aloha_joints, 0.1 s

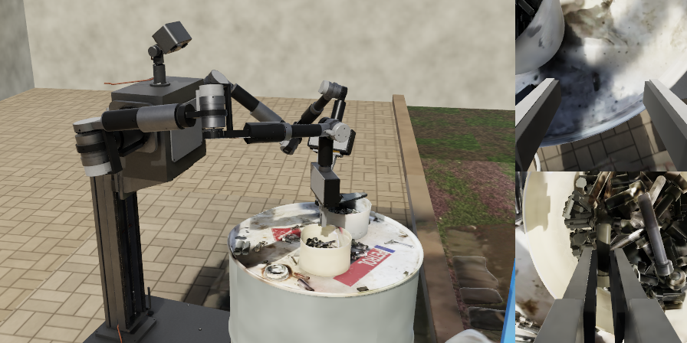R joints 10 87 -15 -51 107 85 17, 597 -144 127, 1 0 -100, 49 -87 1, 6. L joints -138 -71 126 -102 -73 106 40, 511 209 152, -9 -49 -87, -98 18 0, 44. Camera 945 -1680 856, -32 88 -34, 94 34 0
[-2.415, -1.248, 2.195, -1.775, -1.279, 1.842, 0.694, 0.53, 0.180, 1.525, -0.268, -0.887, 1.868, 1.482, 0.288, 0.07]

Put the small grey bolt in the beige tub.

[-2.415, -1.248, 2.195, -1.775, -1.279, 1.842, 0.694, 0.52, 0.138, 1.518, -0.285, -0.887, 1.848, 1.439, 0.285, 0.00]
